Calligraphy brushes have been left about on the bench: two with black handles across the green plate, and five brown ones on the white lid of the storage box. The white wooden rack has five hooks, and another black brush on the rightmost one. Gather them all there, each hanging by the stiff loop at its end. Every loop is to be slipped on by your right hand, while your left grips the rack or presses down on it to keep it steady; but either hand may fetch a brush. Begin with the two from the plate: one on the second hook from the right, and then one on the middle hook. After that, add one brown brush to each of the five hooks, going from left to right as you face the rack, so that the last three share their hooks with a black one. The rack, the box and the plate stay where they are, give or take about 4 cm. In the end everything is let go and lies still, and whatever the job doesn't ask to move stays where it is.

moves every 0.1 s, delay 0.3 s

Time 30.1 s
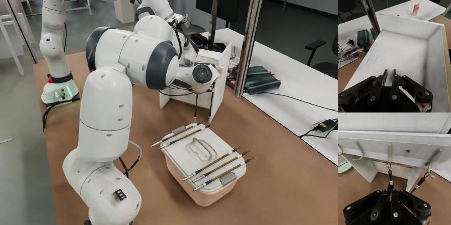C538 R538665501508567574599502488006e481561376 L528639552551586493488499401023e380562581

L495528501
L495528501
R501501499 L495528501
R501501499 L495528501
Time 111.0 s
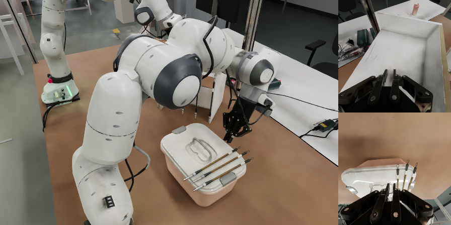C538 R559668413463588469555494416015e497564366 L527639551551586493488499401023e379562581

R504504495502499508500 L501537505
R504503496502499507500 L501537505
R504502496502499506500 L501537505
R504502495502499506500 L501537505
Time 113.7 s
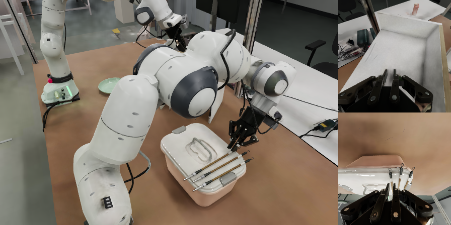C538 R561673407451581467556500417015e505570368 L527639551551586493488499401023e379562581

R498515499 L501537505
R499515500 L501537505
R499515499 L501537505
R499514499 L501537505
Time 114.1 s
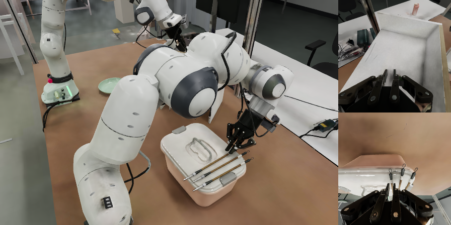C538 R560675407451581467556500417015e505570369 L527639551551586493488499401023e379562581

R499511499 L501537505
R499508499 L501537505
R499507499 L501537505
R499507499 L501537505
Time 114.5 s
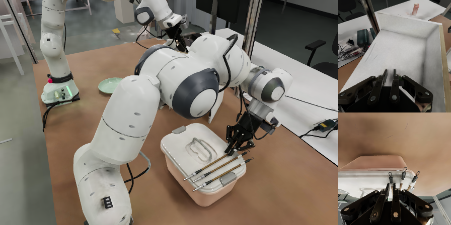C538 R559678407451581467556501417015e506571369 L527639551551586493488499401023e379562581

R499507499 L501537505
R499507499 L501537505
R499507499 L501537505
R499507499 L501537505
R499507499501500498484 L501537505
R499507499501500498484 L501537505
R500507499501500497487 L501537505
R500508498500500497493 L501537505
R500508497500500497493 L501537505
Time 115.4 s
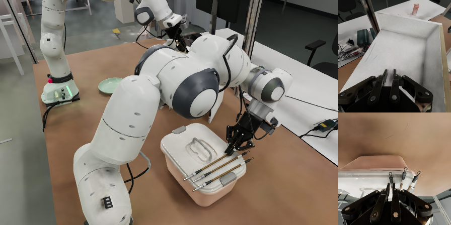C538 R559678407450581468556501417007e506571369 L527639551551586493488499401023e379562581

R500507498500500497493 L501537505
R500507498 L501537505
R500507498 L501537505
R500507498 L501537505
R500507498 L501537505
R500499497 L501537505
R500491497 L501537505
R499479499501501497493 L501537505
R498468501 L501537505
R491449511504502498493 L501537505
R484435520505503499493 L501537505
R476430532507504498493 L501537505
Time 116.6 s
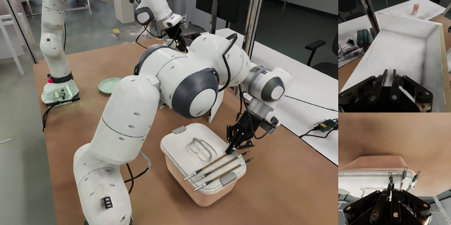C538 R560674408451582469556501417007e504569368 L527639551551586493488499401023e379562581

R471432540508504496493 L501537505
R466440547509503494493 L501537505
R463448551509503492493 L501537505
R465460548508502492493 L501537505
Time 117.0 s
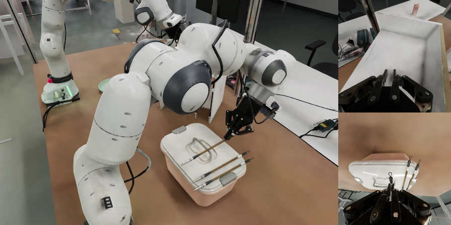C538 R555658417451584477553508416007e499565366 L527639551551586493488499401023e379562581

R469472542508502491493 L501537505
R474481538508502491493 L501537505
R480489525506502493493 L501537505
R480491525506502492493 L501537505
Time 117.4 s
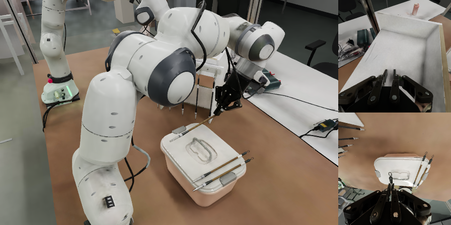C538 R546643433457589486554513417007e490560365 L527639551551586493488499401023e379562581

R479492528507502491493 L501537505
R476491534508501489493 L501537505
R478492526507501491493 L501537505
R477494527507501490493 L501537505
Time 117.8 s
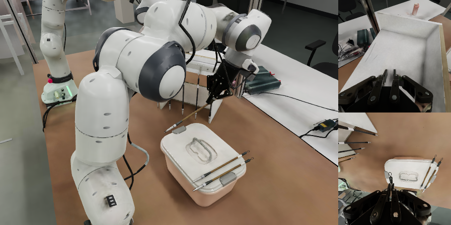C538 R541640444462592493555516418007e485557364 L527639551551586493488499401023e379562581

R477495529509500488493 L501537505
R476497533510500487493 L501537505
R479497524508500489493 L501537505
R478499524508500488493 L501537505
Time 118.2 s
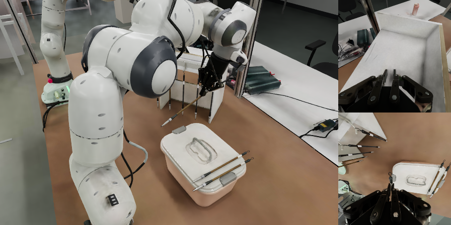C538 R535638455471596501558518421007e480555363 L527639551551586493488499401023e379562581

R479500526510499487493 L501537505
R480501527510498486493 L501537505
R477503529512497485493 L501537505
R477505530513497483493 L501537505
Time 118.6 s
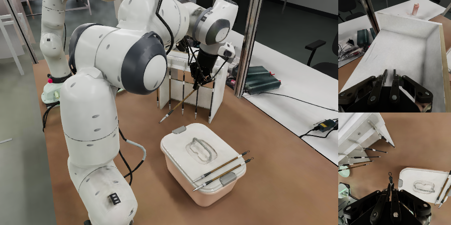C538 R529638466481598510563519424007e474554362 L527639551551586493488499401023e379562581

R482505522510497485493 L501537505
R483507521511496483493 L501537505
R485508523512495480493 L501537505
R485511525514494478493 L501537505
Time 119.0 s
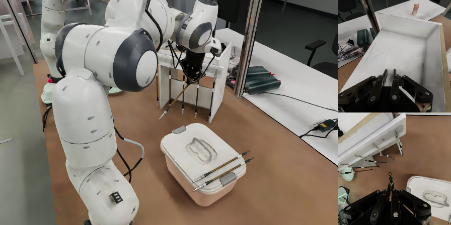C538 R523639478493597522569521430007e469552361 L527639551551586493488499401023e379562581

R482513525515493478493 L501537505
R484515523516492478493 L501537505
R486515520516492478493 L501537505
R491510510511494484493 L501537505
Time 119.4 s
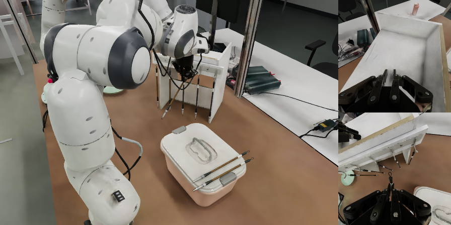C538 R518643490509593536577517438007e466552361 L527639551551586493488499401023e379562581

R492510509510494486493 L501537505
R494509512510494486493 L501537505
R495509513510494487493 L501537505
R496511512509494490493 L501537505
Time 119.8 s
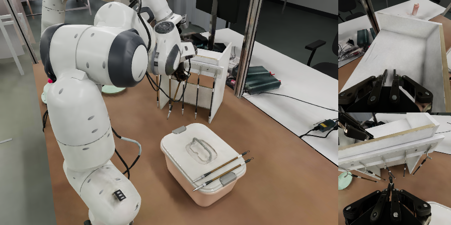C538 R516647496522584550583510446007e466552362 L527639551551586493488499401023e379562581

R499510510508495492493 L501537505
R500507510507496494493 L501537505
R498505510506496495493 L501537505
R497502513505496496493 L501537505
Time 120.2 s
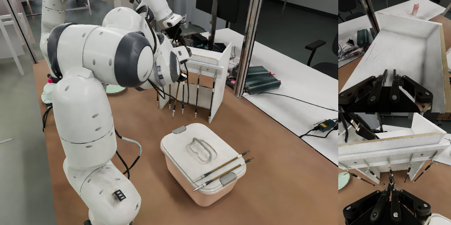C538 R515650500529576558587504452007e468553364 L527639551551586493488499401023e379562581

R496501514505496496493 L501537505
R497501515505496496493 L501537505
R497501513504497497493 L501537505
R497500510503498499493 L501537505
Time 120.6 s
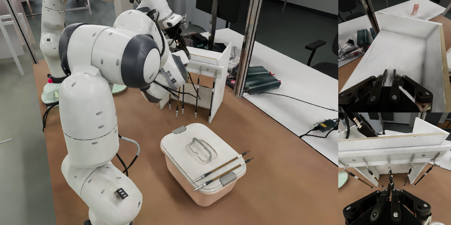C538 R516652501531572562589501454007e472554366 L527639551551586493488499401023e379562581

R495499508 L501537505
R494499506 L501537505
R494498504 L501537505
R494498503 L501537505
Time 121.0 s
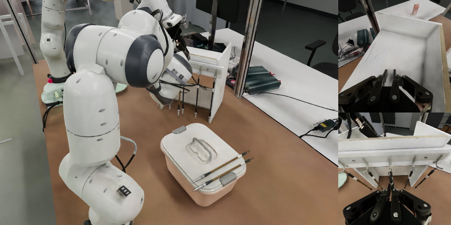C538 R517653503532570564589500455007e473555369 L527639551551586493488499401023e379562581

R496499503 L501537505
R497500502 L501537505
L501537505
L501537505
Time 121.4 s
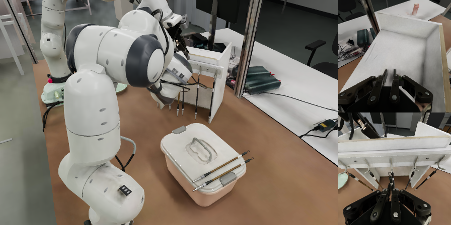C538 R516652504531569565590501456007e473556369 L527639551551586493488499401023e379562581

L501537505
L501537505
L501537505
R504502501 L501537505
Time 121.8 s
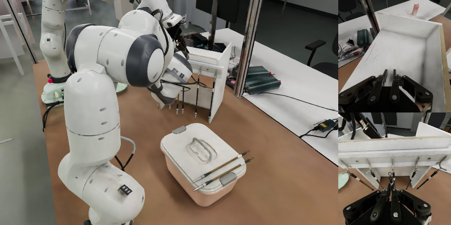C538 R515652504531569566590501457007e474556370 L527639551551586493488499401023e379562581

R507505503 L501537505
R509506505 L501537505
R508507506 L501537505
R506507507 L501537505
R504506508 L501537505
R503505508 L501537505
R503504508 L501537505
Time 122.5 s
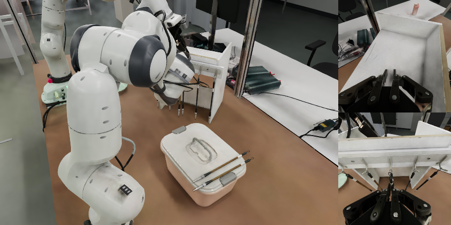C538 R518654506531569566590501456007e475557372 L527639551551586493488499401023e379562581

R503504508 L501537505
R503504508 L501537505
R503505508 L501537505
R503505508 L501537505
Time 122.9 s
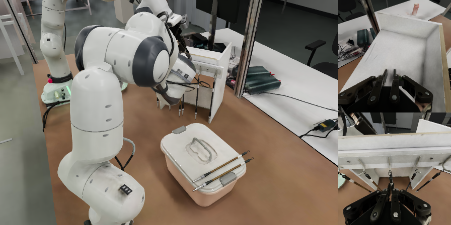C538 R519656507531569566590501457007e476558373 L527639551551586493488499401023e379562581

R503504506 L501537505
R502502504 L501537505
R501500502 L501537505
L501537505
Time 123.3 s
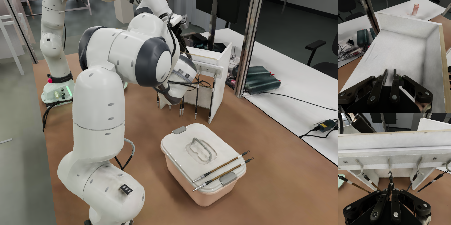C538 R520657509531569566590501457007e477559375 L527639551551586493488499401023e379562581

L501537505
L501537505
L501537505
L501537505
R500500500500500499514 L501537505
R500500500500500499509 L501537505
R500500500500500500509 L501537505
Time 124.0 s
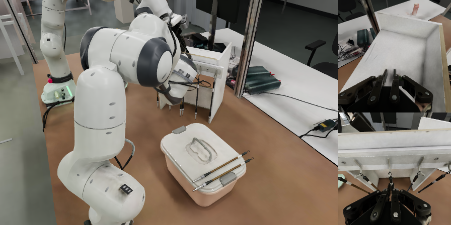C538 R520657510531569566590501457007e478560376 L527639551551586493488499401023e379562581

L501537505
L501537505
L501537505
L501537505
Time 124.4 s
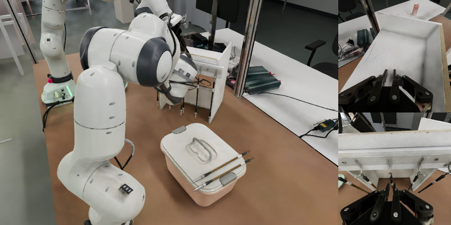C538 R520657510531568566590501457016e477560376 L527639551551586493488499401023e379562581

L501537505
L501537505
L501537505
R499502487498501500500 L501537505
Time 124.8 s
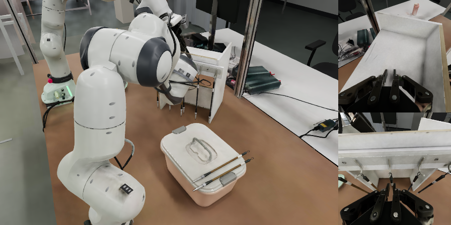C538 R520657510531568566590501457016e478560376 L527639551551586493488499401023e379562581

R499503475495503500500 L501537505
R504507462491506501500 L501537505
R509508450487510501500 L501537505
R510507446486510500500 L501537505
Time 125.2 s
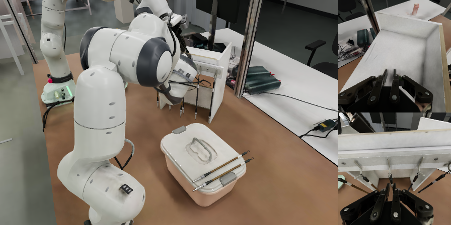C538 R520658509531569565590502456016e477559375 L527639551551586493488499401023e379562581

R512507442485511501500 L501537505
R515507441484511502500 L501537505
R516506443485511503500 L501537505
R516505444485511504500 L501537505
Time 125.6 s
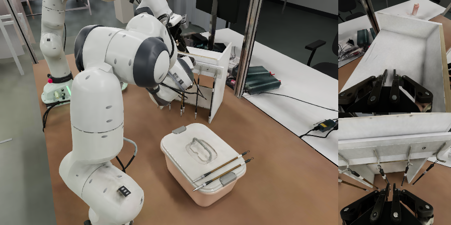C538 R524661499534577554585500447016e475557371 L527639551551586493488499401023e379562581

R517504444485511506500 L501537505
R517503446486510506500 L501537505
R517502447486509507500 L501537505
R517501447487509508500 L501537505
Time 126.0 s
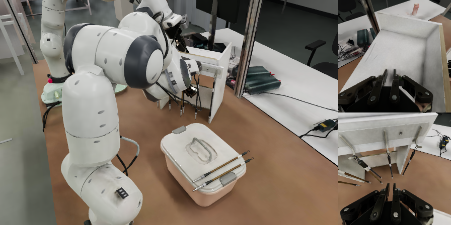C538 R530665485535586538578497437016e473554366 L527639551551586493488499401023e379562581

R517500448487509509500 L501537505
R518499448487509510500 L501537505
R519497449488509510500 L501537505
R520496451488508511500 L501537505
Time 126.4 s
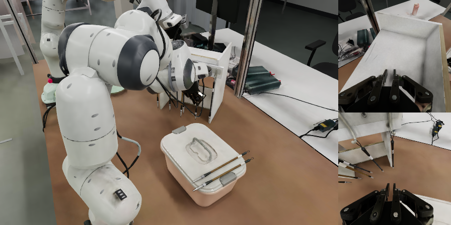C538 R537667472530593524571495430016e471553363 L527639551551586493488499401023e379562581

R520495452489508512500 L501537505
R520494453489507513500 L501537505
R520493454489507513500 L501537505
R520493455489506514500 L501537505
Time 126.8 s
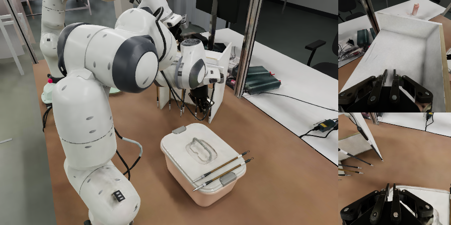C538 R543668457520597511564495424016e472553361 L527639551551586493488499401023e379562581

R520494456489506515500 L501537505
R520496460490506515500 L501537505
R521498460490505516500 L501537505
R521499460490505517500 L501537505
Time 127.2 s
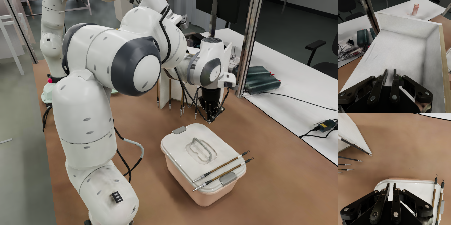C538 R549667443507600499559495420016e474553360 L527639551551586493488499401023e379562581

R520499463491504516500 L501537505
R521498463490504517500 L501537505
R521498462490503518500 L501537505
R520497466491503517500 L501537505
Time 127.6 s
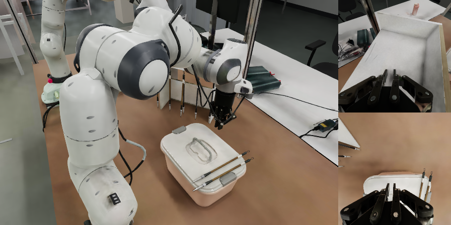C538 R555667430491599490555497417016e480555361 L527639551551586493488499401023e379562581

R522499465491503518500 L501537505
R521500466491502517500 L501537505
R519500468491502516500 L501537505
R515499479493501512500 L501537505
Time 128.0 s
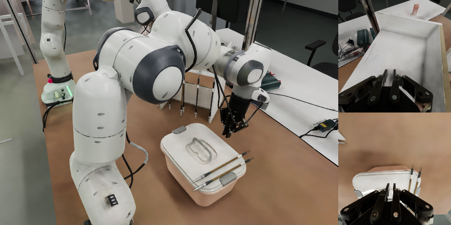C538 R561667417473594481553498415016e490559363 L527639551551586493488499401023e379562581

R512502484494501510500 L501537505
R510503486495500509500 L501537505
R509504486495500508500 L501537505
R509503486495500507500 L501537505
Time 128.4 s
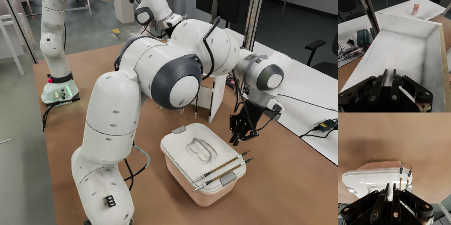C538 R565668410461589476552500415016e498564366 L527639551551586493488499401023e379562581

R508502487495501506500 L501537505
R508501488496501505500 L501537505
R507500488496500505500 L501537505
R507500488496500505500 L501537505
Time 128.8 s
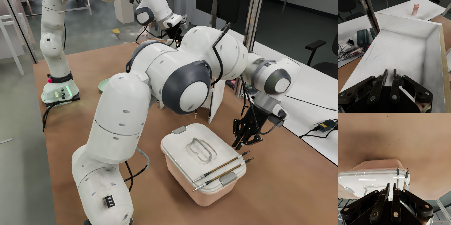C538 R566671407456586474552501415016e502567367 L527639551551586493488499401023e379562581

R507500488496500504500 L501537505
R506498490496500503500 L501537505
R505497492496500502500 L501537505
R504495493497500501500 L501537505
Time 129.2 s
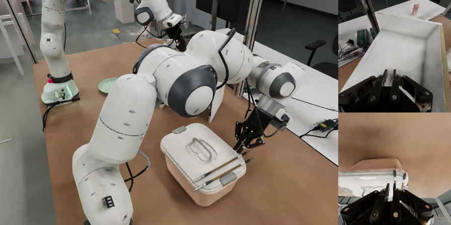C538 R567672405452584473552502415016e505570368 L527639551551586493488499401023e379562581

R503494494497500501500 L501537505
R503494493497500501500 L501537505
R503494493497500501500 L501537505
R503496494 L501537505
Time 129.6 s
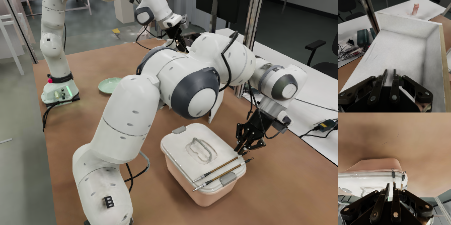C538 R568673404451583472552502415016e507571369 L527639551551586493488499401023e379562581

R503498495 L501537505
R502500497 L501537505
L501537505
L501537505
